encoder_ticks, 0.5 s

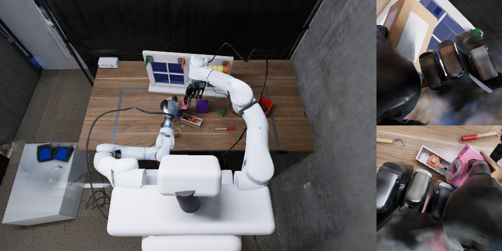R joints 40 -6 -107 -59 40 -61 58, 544 26 198, -64 31 -70, -57 43 71, 40, tips -25 -137 245, -24 -190 246, -5 -142 145, 20 -138 143, 37 -147 131. L joints 16 48 97 -119 101 78 -38, 548 120 172, 66 19 -73, 73 9 68, 51, tips -47 137 233, -48 202 231, -20 155 132, 0 156 130, 15 166 116. Camera -180 -10 1308, 46 2 -89, 2 -100 -2
2502,1977,833,1372,2501,1355,2702,40,-25,-137,245,-24,-190,246,-5,-142,145,20,-138,143,37,-147,131,2233,2594,3153,698,3193,2931,1617,51,-47,137,233,-48,202,231,-20,155,132,0,156,130,15,166,116

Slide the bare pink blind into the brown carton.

2498,1975,835,1372,2501,1355,2699,48,-25,-136,245,-24,-190,246,-5,-142,145,21,-138,143,37,-147,131,2233,2594,3153,698,3193,2931,1617,30,-47,137,233,-49,202,231,-20,155,132,0,156,130,15,166,116
